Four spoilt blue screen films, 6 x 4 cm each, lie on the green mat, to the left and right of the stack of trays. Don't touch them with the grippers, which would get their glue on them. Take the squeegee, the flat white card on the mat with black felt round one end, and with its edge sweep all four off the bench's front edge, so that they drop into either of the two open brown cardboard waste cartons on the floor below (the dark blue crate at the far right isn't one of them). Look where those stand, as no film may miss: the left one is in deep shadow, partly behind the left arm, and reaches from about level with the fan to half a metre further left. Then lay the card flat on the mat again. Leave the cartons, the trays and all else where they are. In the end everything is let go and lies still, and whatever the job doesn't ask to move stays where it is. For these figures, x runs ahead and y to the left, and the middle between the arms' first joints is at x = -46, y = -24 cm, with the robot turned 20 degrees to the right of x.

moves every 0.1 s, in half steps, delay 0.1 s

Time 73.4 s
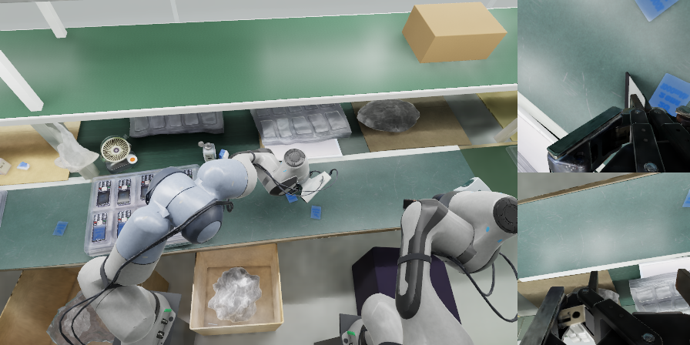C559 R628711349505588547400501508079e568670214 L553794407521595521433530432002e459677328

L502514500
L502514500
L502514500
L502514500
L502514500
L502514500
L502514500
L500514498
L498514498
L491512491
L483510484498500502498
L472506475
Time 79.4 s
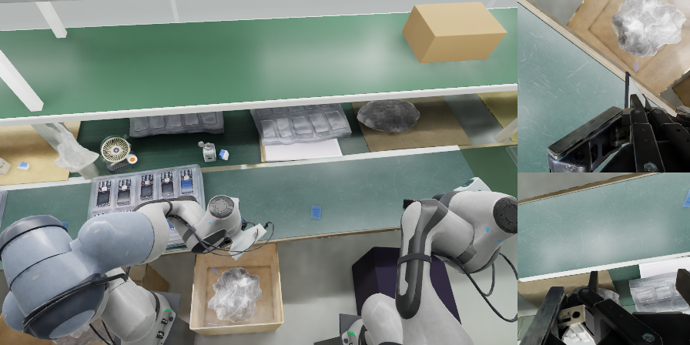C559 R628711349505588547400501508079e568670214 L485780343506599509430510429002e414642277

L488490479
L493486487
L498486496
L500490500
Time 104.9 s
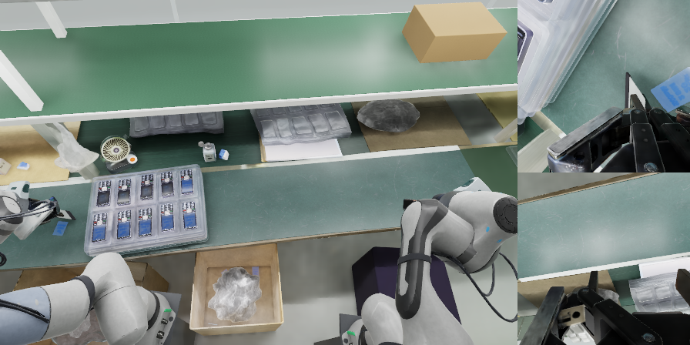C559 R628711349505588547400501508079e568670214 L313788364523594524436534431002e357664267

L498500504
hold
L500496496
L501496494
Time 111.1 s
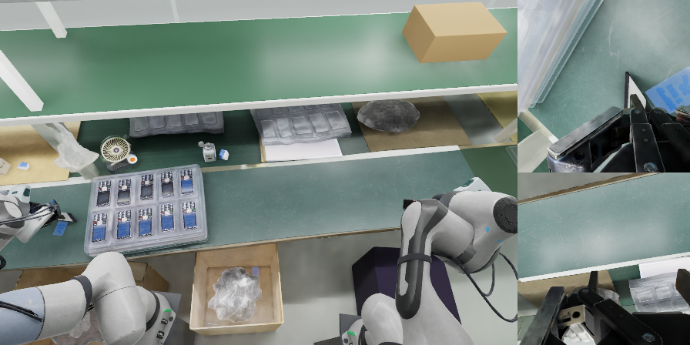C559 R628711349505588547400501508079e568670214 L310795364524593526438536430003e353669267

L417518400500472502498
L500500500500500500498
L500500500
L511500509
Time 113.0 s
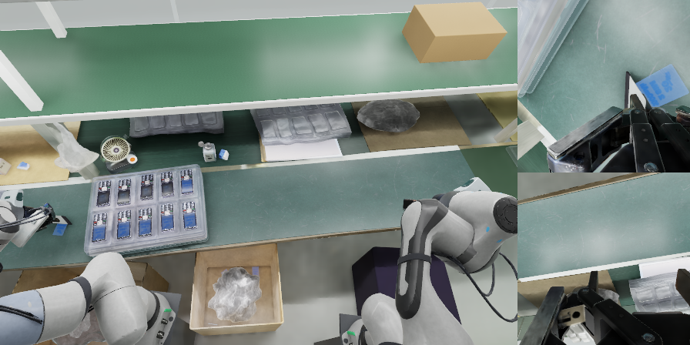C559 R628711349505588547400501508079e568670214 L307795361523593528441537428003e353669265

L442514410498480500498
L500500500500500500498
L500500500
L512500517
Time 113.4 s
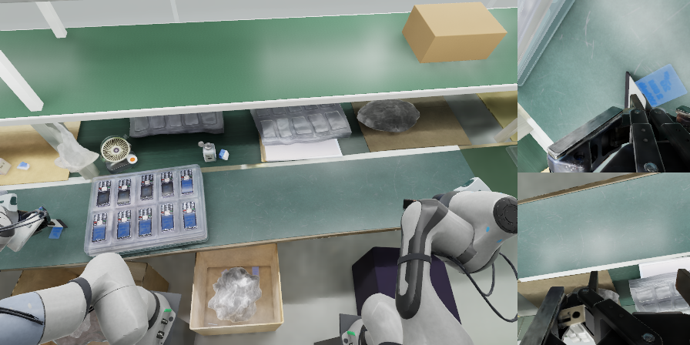C559 R628711349505588547400501508079e568670214 L303795357522593530445537425003e353670263

L512500517
L513502515
L511502511
L504506500502500496498
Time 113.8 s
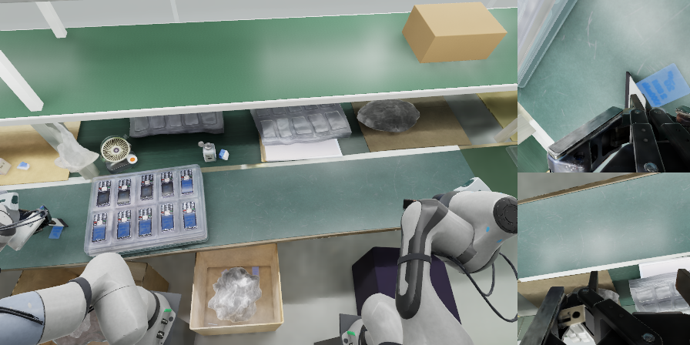C559 R628711349505588547400501508079e568670214 L304795359522593529443537426002e353670263

L497508490504498496498
L494508483505496494498
L488508477507496493498
L483508468509494493498
L476508460509492493498
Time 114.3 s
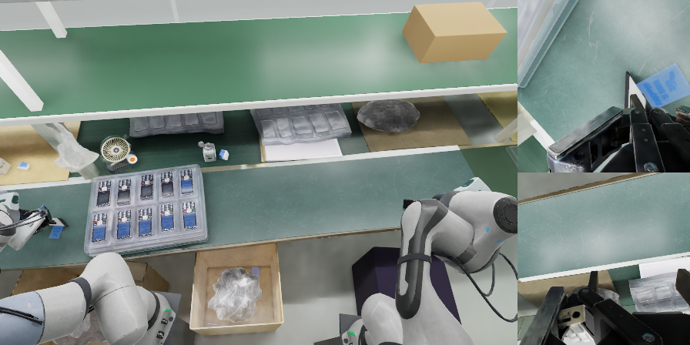C559 R628711349505588547400501508079e568670214 L304795359522593530444537426003e353670263

L469508449509490493498
L464506438509488493498
L460506432507488493498
L460506428507488495498
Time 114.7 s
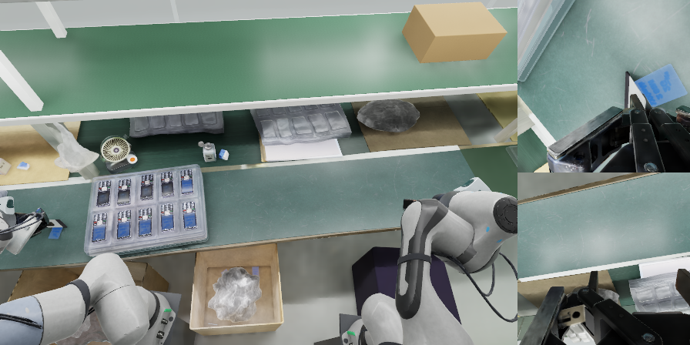C559 R628711349505588547400501508079e568670214 L302795357524591533447541426003e352672260

L464506428507490495498
L470506431507490495498
L474506433505492494498
L478506436505492494498
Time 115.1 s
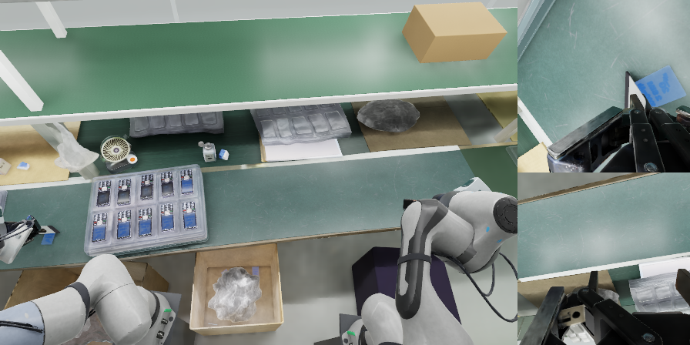C559 R628711349505588547400501508079e568670214 L297795350522590537452543424003e353673255

L480506436502492496498
L480506434502492496498
L482506432500494496498
L482508432500494496498
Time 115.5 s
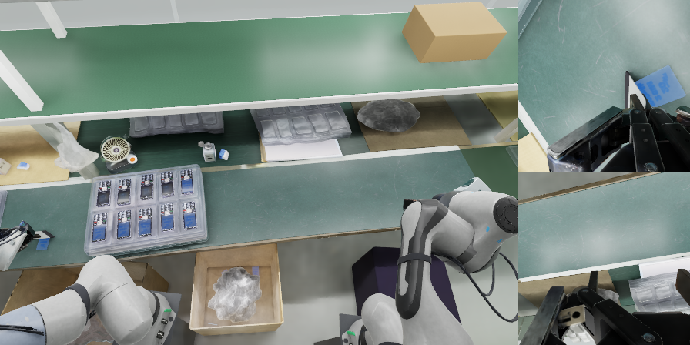C559 R628711349505588547400501508079e568670214 L294795345521589540457545422003e354674251

L482508432500494496498
L484508430500492496498
L485508426500492498498
L483508422500492498498
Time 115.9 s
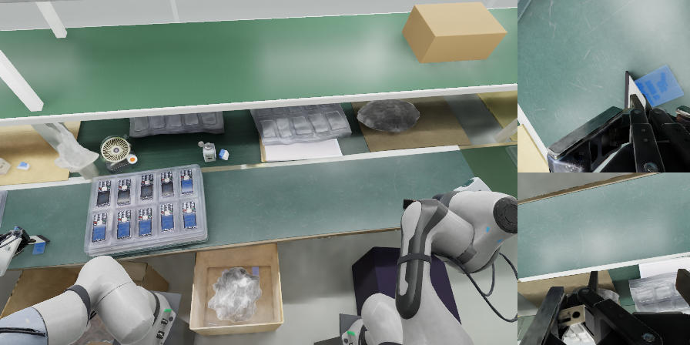C559 R628711349505588547400501508079e568670214 L291795340520589541461545420003e355674249

L485508422498494498498
L487508424498494498498
L489508425498494498498
L489508421498492498498
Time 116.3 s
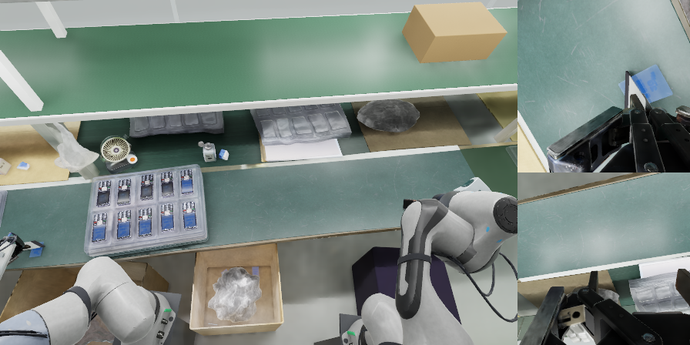C559 R628711349505588547400501508079e568670214 L288795333518589543465546418003e357674246

L489508419498492500498
L490508417496492500498
L491508419496492500498
L493508421496494500498
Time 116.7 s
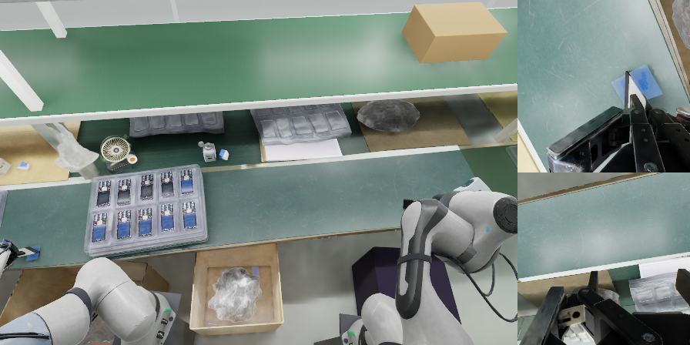C559 R628711349505588547400501508079e568670214 L285795327516588544470547417003e358674243

L495508421496494500498
L495508419496492500498
L497506419496492500498
L498506417496492500498
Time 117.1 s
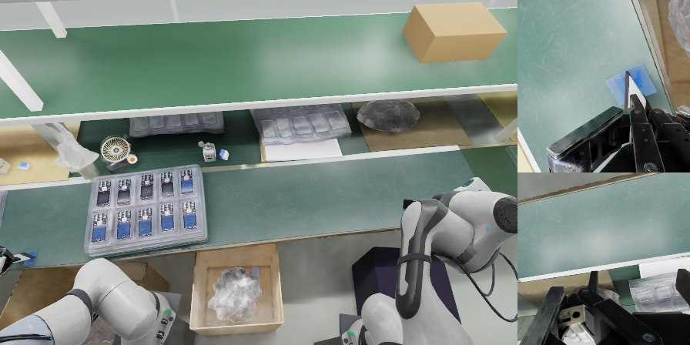C559 R628711349505588547400501508079e568670214 L283795321514588545473547416003e360674241

L498506417496492500498
L500506418496494500498
L499498420496496500498
L501488422
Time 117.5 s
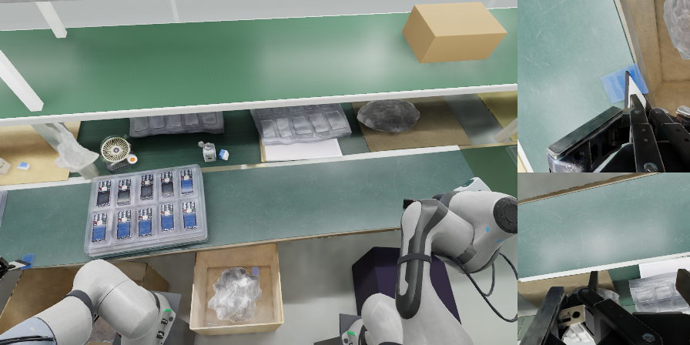C559 R628711349505588547400501508079e568670214 L281796315512588546478547415003e362674238

L503464428
L504442430
L507420448494504499498
L511404467494504497498
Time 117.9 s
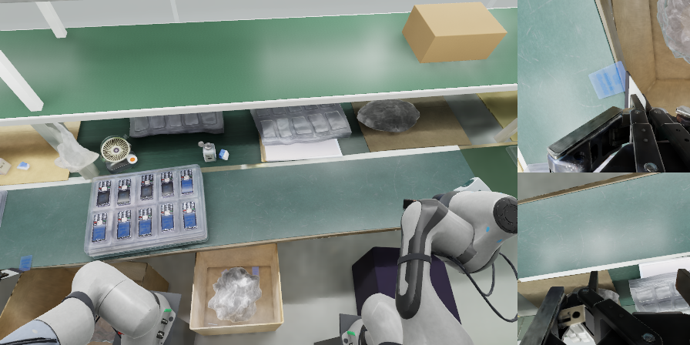C559 R628711349505588547400501508079e568670214 L279793307510588546479547414002e365673236

L518422482494504497498
L521446488496504498498e534458519
L523468492e525468516
L525480494
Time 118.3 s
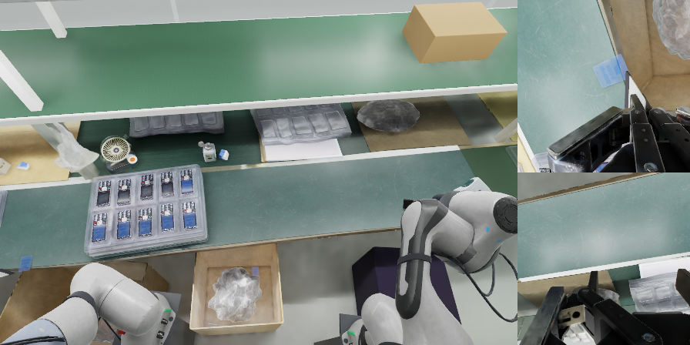C559 R628711349505588547400501508079e568670214 L278784304510589545478546414002e369670236

L525486494
L525486494
L521486494
L517490494
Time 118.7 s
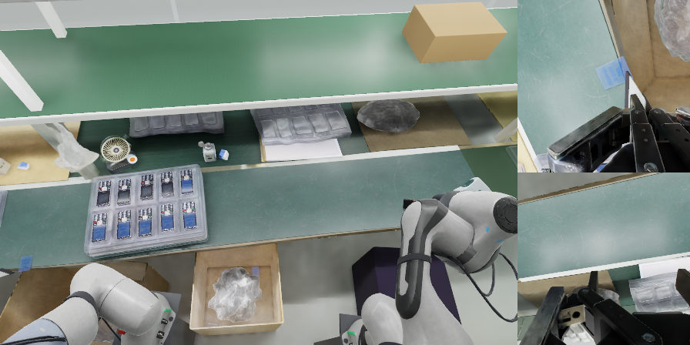C559 R628711349505588547400501508079e568670214 L279783304511589545478547414002e370669236

L513494495
L508498497
L504500498
hold
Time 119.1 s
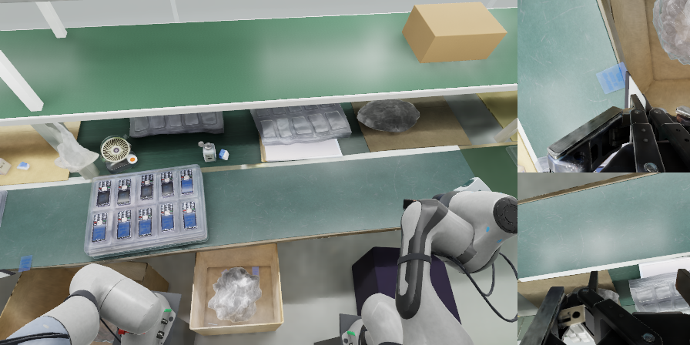C559 R628711349505588547400501508079e568670214 L281782303512589544478546414002e372667237

L496502502
L496502502
L496502504
L496502504
L496502504
L496502502
L496502504
L496502504
L495502510500496500498
L497504516500492500498
L500506538498484500498
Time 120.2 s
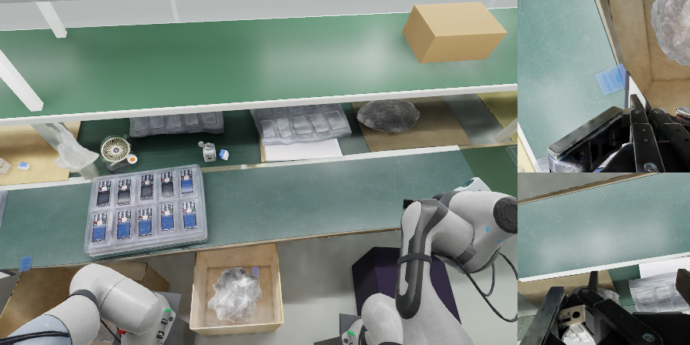C559 R628711349505588547400501508079e568670214 L282782303512589543477545414002e372666238

L505508557494474499498
L511512579490466499498
L516510590488460499498
L520510592484458499498
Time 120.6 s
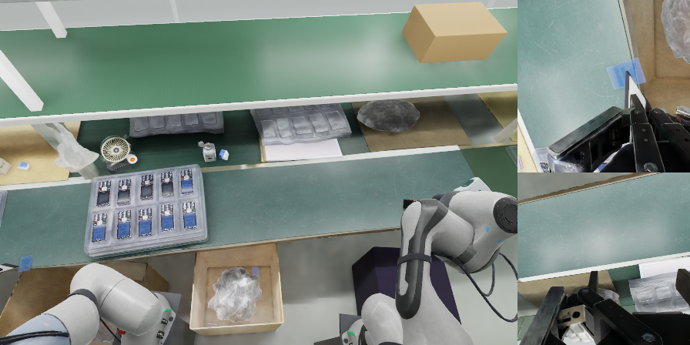C559 R628711349505588547400501508079e568670214 L281783311506589546488546412002e371665240

L520510584480456498498
L519512572478458498498
L514512562478460500498
L509508535482472500498
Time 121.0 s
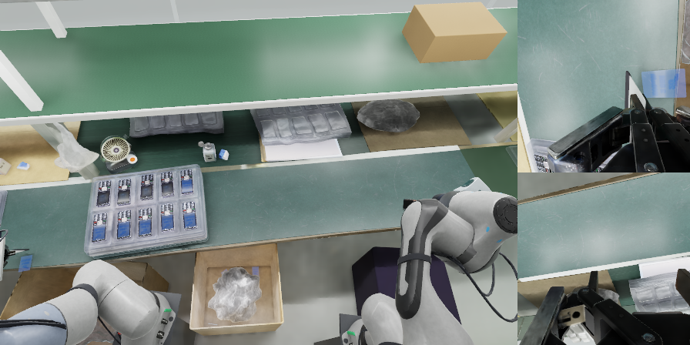C559 R628711349505588547400501508079e568670214 L284785325500590544504544410002e369662248

L504510522484478503498
L501516514486480503498
L497524508490484501498
L499528506492488501498
